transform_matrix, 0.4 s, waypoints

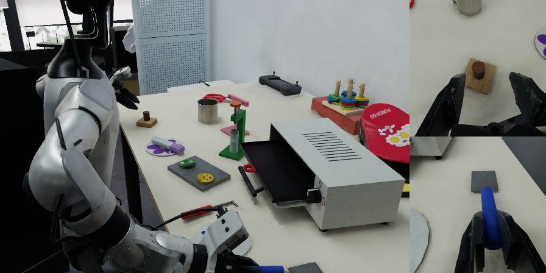R 225 -354 38, 91 -7 -42, -8 -100 0, 15. L 162 419 79, 77 -27 -58, -33 -94 0, 50. Camera -17 -776 510, 30 85 -42, 94 -33 0
right matrix: 0.417 -0.082 0.905 0.225 -0.033 -0.997 -0.075 -0.354 0.908 0.001 -0.419 0.038; gripper: 0.015
left matrix: 0.543 -0.334 0.770 0.162 -0.194 -0.943 -0.272 0.419 0.817 -0.002 -0.577 0.079; gripper: 0.050

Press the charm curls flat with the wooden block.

right matrix: 0.437 -0.071 0.897 0.221 -0.026 -0.997 -0.066 -0.352 0.899 0.005 -0.438 0.033; gripper: 0.040
left matrix: 0.542 -0.334 0.771 0.162 -0.193 -0.943 -0.272 0.419 0.818 -0.001 -0.576 0.079
